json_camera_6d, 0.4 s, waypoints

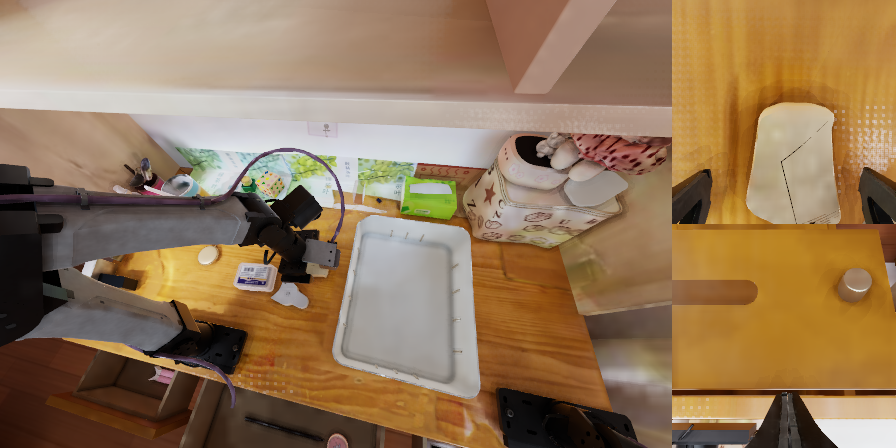R 202 572 328, 20 -29 94, -98 -12 17, 0. L -61 103 563, 32 50 80, -13 86 -48, 77. Camera 744, -9 -48 -87
{"right": {"position": [0.202, 0.572, 0.328], "rotation": [-0.062, 0.951, 0.304, -0.978, -0.118, 0.170], "gripper": 0.000}, "left": {"position": [-0.061, 0.103, 0.563], "rotation": [0.936, -0.050, -0.348, -0.134, 0.864, -0.485], "gripper": 0.077}}

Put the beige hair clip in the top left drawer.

{"right": {"position": [0.202, 0.572, 0.328], "rotation": [-0.062, 0.951, 0.303, -0.978, -0.118, 0.170], "gripper": 0.000}, "left": {"position": [-0.057, 0.110, 0.569], "rotation": [0.933, -0.025, -0.359, -0.159, 0.866, -0.474], "gripper": 0.073}}
